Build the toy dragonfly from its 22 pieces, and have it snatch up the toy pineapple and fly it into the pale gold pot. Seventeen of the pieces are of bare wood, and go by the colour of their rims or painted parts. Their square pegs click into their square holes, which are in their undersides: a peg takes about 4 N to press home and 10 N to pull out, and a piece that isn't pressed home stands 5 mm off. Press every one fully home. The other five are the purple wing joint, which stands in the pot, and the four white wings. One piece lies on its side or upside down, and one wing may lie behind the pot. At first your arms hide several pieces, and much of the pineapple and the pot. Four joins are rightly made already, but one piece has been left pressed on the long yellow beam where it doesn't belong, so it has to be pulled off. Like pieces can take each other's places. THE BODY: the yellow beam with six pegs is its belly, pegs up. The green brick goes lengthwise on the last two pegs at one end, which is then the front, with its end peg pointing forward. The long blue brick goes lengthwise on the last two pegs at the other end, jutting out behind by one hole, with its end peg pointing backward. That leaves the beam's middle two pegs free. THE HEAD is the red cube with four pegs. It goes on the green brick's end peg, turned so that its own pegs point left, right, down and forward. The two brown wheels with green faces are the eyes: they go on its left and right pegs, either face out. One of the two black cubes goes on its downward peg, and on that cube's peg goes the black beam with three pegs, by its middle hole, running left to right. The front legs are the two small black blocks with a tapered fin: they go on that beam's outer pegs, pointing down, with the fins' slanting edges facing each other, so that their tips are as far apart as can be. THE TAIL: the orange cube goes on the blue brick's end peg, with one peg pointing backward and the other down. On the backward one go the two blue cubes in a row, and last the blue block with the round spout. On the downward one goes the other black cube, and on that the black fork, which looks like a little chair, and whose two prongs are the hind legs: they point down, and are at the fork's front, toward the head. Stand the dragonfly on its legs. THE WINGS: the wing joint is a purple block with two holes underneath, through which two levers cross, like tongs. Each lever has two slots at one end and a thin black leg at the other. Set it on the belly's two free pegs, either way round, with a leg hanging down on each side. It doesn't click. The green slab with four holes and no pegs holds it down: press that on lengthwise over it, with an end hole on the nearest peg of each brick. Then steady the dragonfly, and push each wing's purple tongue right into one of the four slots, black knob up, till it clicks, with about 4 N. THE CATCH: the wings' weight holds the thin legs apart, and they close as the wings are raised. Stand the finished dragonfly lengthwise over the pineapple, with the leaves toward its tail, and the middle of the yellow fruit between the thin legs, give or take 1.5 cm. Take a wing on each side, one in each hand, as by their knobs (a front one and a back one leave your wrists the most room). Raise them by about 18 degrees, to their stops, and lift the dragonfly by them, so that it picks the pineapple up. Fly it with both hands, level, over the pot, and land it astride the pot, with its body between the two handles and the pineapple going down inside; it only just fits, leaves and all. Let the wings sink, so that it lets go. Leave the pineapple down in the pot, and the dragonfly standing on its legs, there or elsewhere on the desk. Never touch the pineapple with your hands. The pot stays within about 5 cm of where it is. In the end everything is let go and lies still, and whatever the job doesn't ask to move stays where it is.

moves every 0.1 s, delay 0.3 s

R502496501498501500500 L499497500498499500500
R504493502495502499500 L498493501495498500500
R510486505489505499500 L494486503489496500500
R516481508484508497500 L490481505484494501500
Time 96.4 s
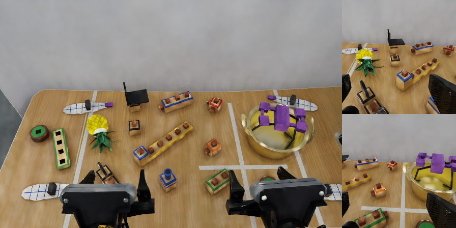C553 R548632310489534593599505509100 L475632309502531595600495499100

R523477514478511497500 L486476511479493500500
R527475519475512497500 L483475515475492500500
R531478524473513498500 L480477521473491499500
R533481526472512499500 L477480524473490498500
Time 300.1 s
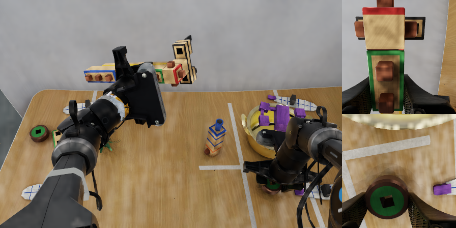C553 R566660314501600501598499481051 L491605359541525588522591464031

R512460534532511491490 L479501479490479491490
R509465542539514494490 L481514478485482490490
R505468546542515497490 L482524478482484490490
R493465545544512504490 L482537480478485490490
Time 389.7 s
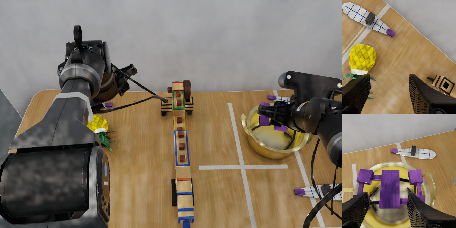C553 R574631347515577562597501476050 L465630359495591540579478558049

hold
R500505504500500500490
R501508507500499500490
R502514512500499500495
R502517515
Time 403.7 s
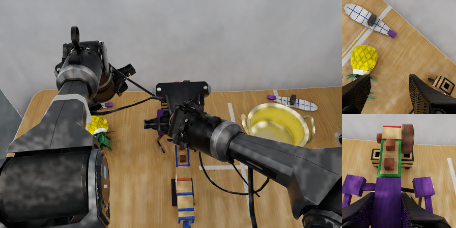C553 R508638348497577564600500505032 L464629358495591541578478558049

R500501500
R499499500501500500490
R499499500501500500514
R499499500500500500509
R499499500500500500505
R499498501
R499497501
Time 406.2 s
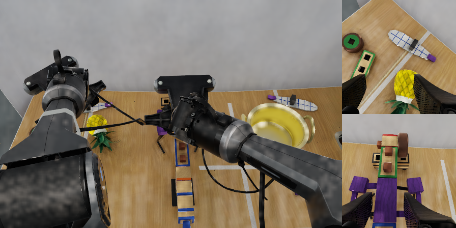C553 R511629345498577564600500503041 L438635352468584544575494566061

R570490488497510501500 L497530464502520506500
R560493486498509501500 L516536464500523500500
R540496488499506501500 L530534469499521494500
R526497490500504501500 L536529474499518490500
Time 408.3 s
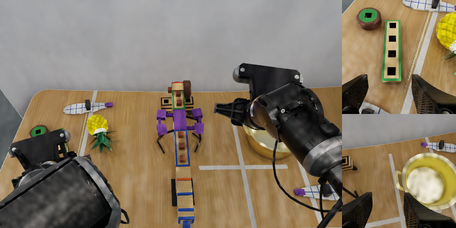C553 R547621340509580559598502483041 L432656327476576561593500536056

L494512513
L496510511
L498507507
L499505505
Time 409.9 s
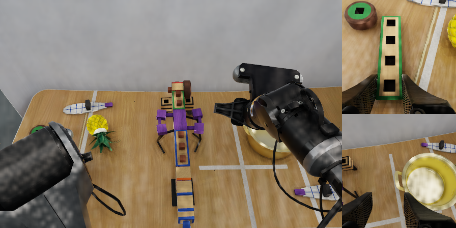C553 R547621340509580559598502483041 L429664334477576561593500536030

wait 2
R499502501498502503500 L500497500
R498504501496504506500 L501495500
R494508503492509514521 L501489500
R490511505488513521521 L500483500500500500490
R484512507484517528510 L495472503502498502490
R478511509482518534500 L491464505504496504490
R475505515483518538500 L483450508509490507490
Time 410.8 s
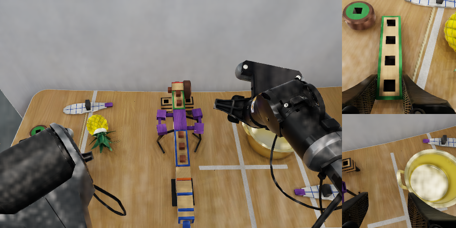C553 R546622341505582556597511477056 L430663334478576561594498535030

R473499520484517540500 L479439511513486508490
R474489528487516542500 L479427511518482507490
R475482532490515543500 L481420510522479505490
R481473537494514543500 L489430509522477498490
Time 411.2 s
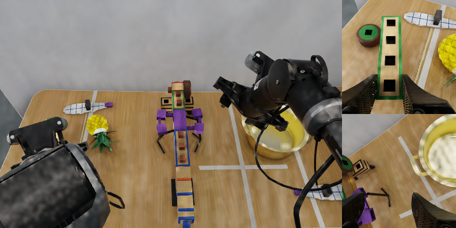C553 R540624345483588544580538453061 L428651336472571564592500540030

R486467541496513543500 L497442507520478491490
R494466538499510537500 L510468511514481480490
R498468533501508532500 L519487514510483472490
R499477521501504521500 L529502517506487468490
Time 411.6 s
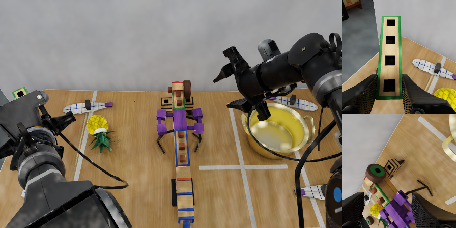C553 R534618357452577543544563436061 L423628340456555571582492557030

R498487510501501512500 L528506514503493473490
R498492505500499508500 L538512519501497470490
R498495502500498505500 L553512524500500465490
R498497501500498504500 L568510529500502460490
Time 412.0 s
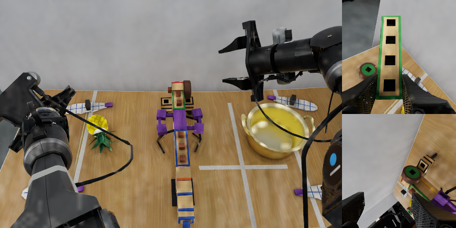C553 R534609367437559550516573434061 L429623345458558569564464569030

R498498500500498503500 L579503530500505459490
R498498500500498503500 L583497529500507459490
R498499500500498502500 L585488526501509461490
R498499500 L586482523502511462490
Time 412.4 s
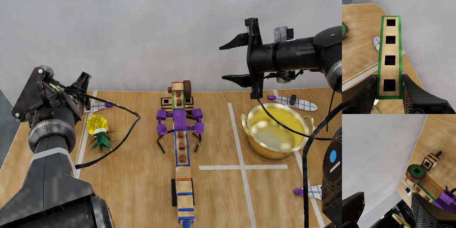C553 R534608368436557551513574434061 L447627353483570569545443569030

R498499500 L586473520503513463490
L585467518503514463490
L583464512503516463490
L583464508502518463490
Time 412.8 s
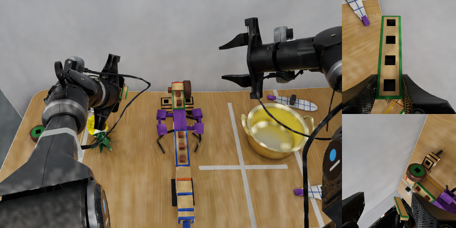C553 R534608368434556550513574434061 L474624362520569570522427565030

L580468501500520464490
L577471497499522465490
L563476493498521470490
L550480492499518475490
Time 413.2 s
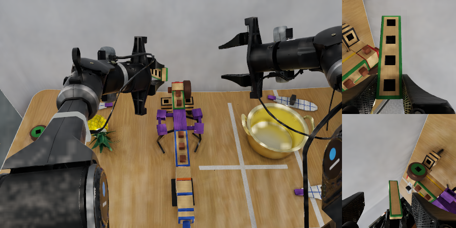C553 R533608368434556550513574434061 L500614367555552566500422562030

L532485493500513483490
L520488495501508489490
L511490497502505494490
L507491497502503496490
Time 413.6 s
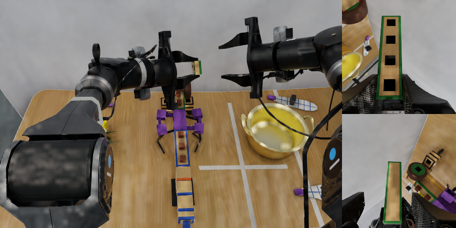C553 R533608368434556550513574434061 L519609365579534551489426566030

L505491497502503497490
L505492497502503497490
L505492497502503497490
L505492497502503497490
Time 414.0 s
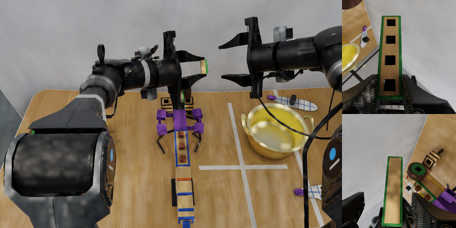C553 R533608368434556550513574434061 L522609365582530549487427567030

L504494498501502498490
L502496499
L501498499
hold
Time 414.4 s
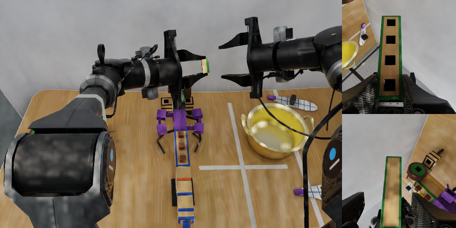C553 R533608368434556550513574434061 L522607365583528548486426566030

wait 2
R497503502499500500494
R493506505499501500494
R488510508
R484513511
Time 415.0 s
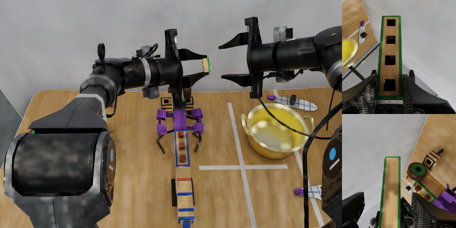C553 R533608368434556550513574434060 L523607364584527547487426566030

R485514513
R486514512
R489511509
R492509507
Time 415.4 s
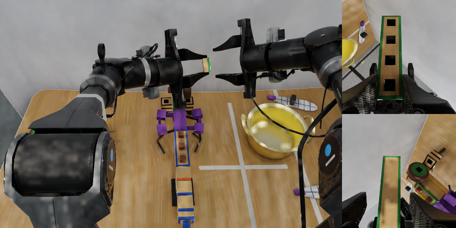C553 R530611370433556549513574433055 L523607364584527547486427566030

R495506504
R497504503
R498503501
R499503501
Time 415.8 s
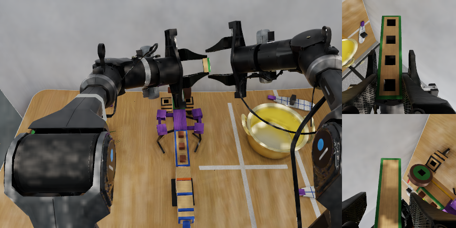C553 R527614373433556549513573433055 L523607364584527547486427566030

R499503501500501500463
R499503501500501500463
R499502501500500500478
R500501501500500500488
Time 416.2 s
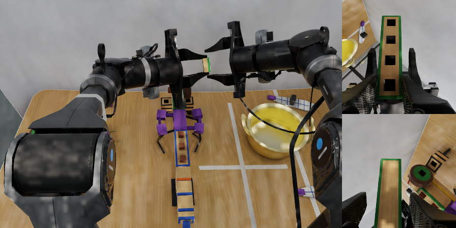C553 R526614374433556549512573433048 L523607364584527547486427566030

R500501501500500500488
R500501501500500500488
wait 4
R500500500
L499500500
L499500500500500500520
L500500500500500500520
L499500500500500500513
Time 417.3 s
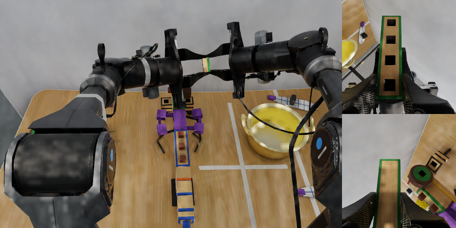C553 R526614374433556549512573433031 L523607365584527547486426566031

R500498498
R500497498
R500498498
R500498498 L496498499
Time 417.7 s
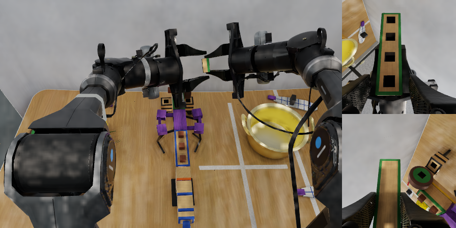C553 R526615374434556549512573433031 L523607364584527547486427566049

R500498498 L494497497
R501497498 L489493492
R502496497 L485492487
R504494495 L477495482502499504500
R506493494 L473500478504499507500
R503496489499498497490 L465513475509498516500
R499500485498496493490 L459523473513498524500
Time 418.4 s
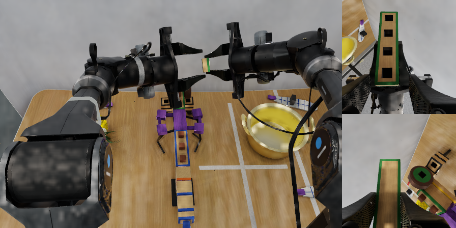C553 R526615374434556550512574433031 L519604362584526548486426566049

R491507479498492484490 L453536470516499533500
R485513475499489476490 L449543468517500540500
R481514475503486468490 L448548465517502544500
R482512477507486463490 L447549463515503545500
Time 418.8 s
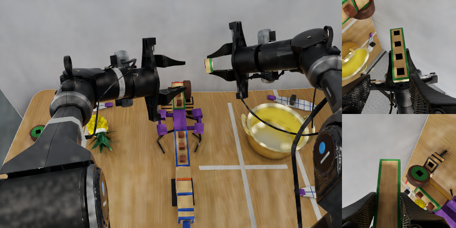C553 R527614371436559549517573433031 L508607353578535552498418558049

R486507482512486460490 L449549459513506545500
R489503484515485460490 L450548457510508545500
R490502485517483461490 L458541461507509540500
R491502485518482462490 L464535466505508535500
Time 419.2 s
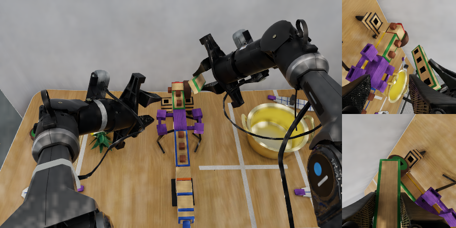C553 R519618362452578540552562441031 L492621341558556559537417541049

R490504484519480464490 L475524477503506524500
R489505484519479465490 L483516485502504516500
R488507486519479469490 L489508494501502509500
R487507488518479473490 L493505498500500506500
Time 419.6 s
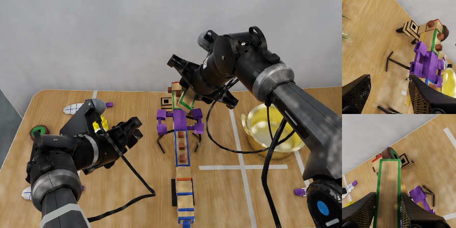C553 R514620355479586546585539465031 L480633328539570560571436529049

R489507492515483480490 L494503499500499504500
R490506496512487486490 L494503500500499503500
R494505500508492493490 L496503500
R496505502505496497490 L496503500
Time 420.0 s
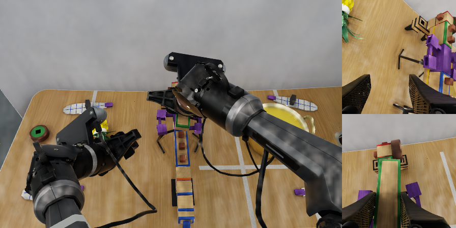C553 R510624348496582557599510493031 L477635326534573560578442526049

R498503503504498499490 L497503500
R498502503 L498502500
R498501503
R498499503
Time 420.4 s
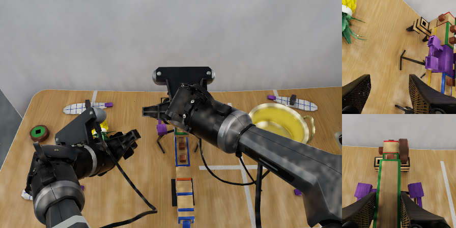C553 R509627347498578563600501502031 L477635326533573560578443526049

R498499502
R498499502
R498499502
R499499502
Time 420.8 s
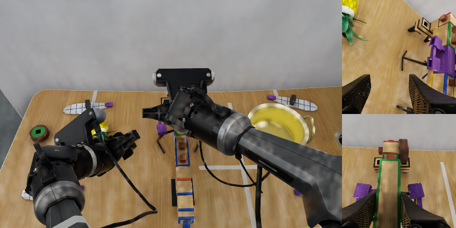C553 R509628347498577564600501502031 L476636326532573560579444526049

hold
hold
hold
hold
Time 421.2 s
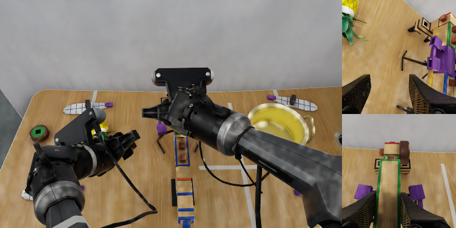C553 R508627348498576564600500503031 L476636326532573560579444526049

R500502500
R500503500
R500504499
R500505499
R500505500
R500505500
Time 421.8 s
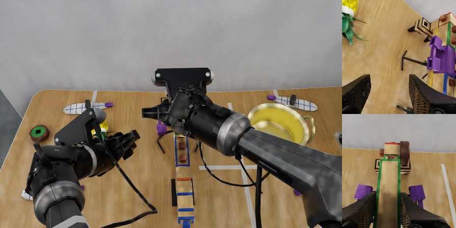C553 R508627348498576565600501503031 L476636326532573560579444526049

R500505500
R500506500
R500506500
R500506500
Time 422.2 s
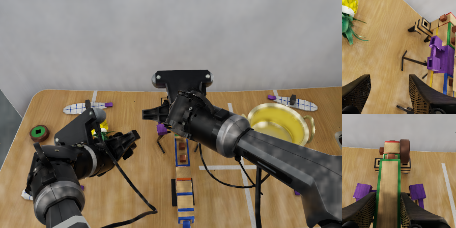C553 R508629348497576565600501503031 L476636326532573560579444526049

R501504500
R501502500
R501502499
R500502499
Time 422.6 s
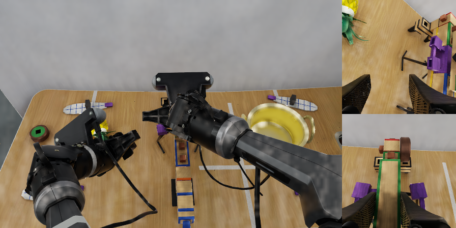C553 R508630348497576565600501503031 L476636326532573560579444526049

R500502499
R501502500
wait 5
R500501500
R500500500500500500514
R500500500500500500512
R500500500500500501507
R500498501
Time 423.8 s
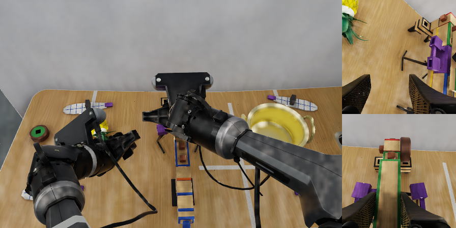C553 R508630348497576565600501503033 L476636326532573560579444526049

R499497501
R500497501
R501490501
R501483501
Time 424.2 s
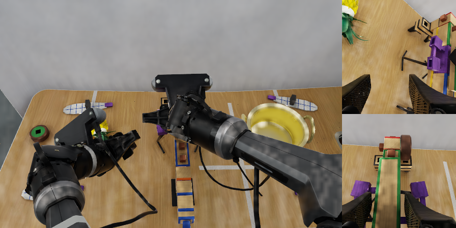C553 R508631347497576564600500504042 L476636326532573560579444526049

R501482502
R503484502
R504490501500501499467
R503494500500501499467
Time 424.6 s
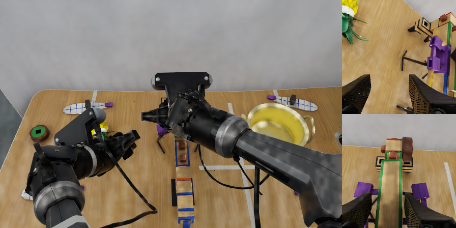C553 R508629348496576565600501504042 L476636326532573560579444526049

R503497500500501500481
R502498500
R502500500
R502502500
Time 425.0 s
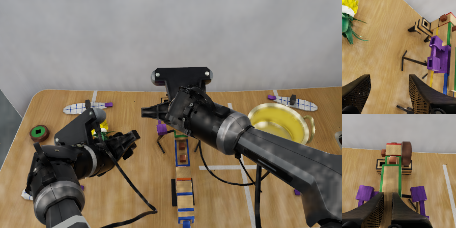C553 R508627348497576564600501504010 L476636326532573560579444526049

R503507499499501499500
R504511498498501498500
R506518495496502497500
R509525493494503495500
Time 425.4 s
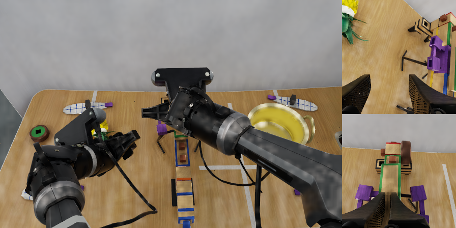C553 R508628348497577564600501504008 L476636326532573560579444526049

R511532489491503493500
R514539486489503491500
R515541485488503491500
R516541484488504491500
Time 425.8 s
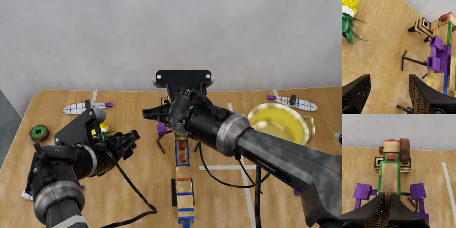C553 R508629348497577564600501503008 L476636326532573560579444526049

R516539485489504492500
R515536485490503492500
R510523490493502495500
R505512496497501498500
R502504499499500499500
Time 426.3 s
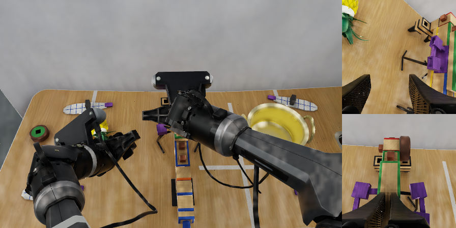C553 R508630348498577564600501503008 L476636326532573560579444526049

R500497501501499500500
R501492501
R500487502501500501500
R500488502
R501490501
R503493500
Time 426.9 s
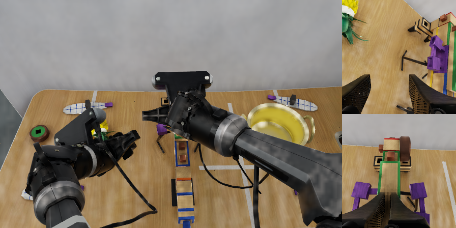C553 R508630348498577564600500503008 L476636326532573560579444526049

R503494500
R503494500
R503495500
R503496500
